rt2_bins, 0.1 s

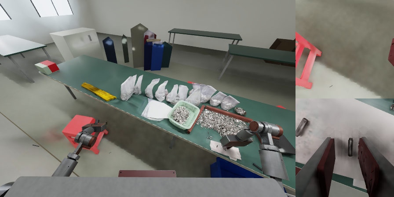R 350 -591 32, 0 0 -100, 0 -100 0, 21. L 560 425 13, 74 1 -67, 2 -100 1, 84. Base. Camera 63 -1 816, 72 0 -69, 0 -100 0

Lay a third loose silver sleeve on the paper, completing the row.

0 142 135 136 128 128 128 190 128 128 128 128 128 128 0 128 128 128
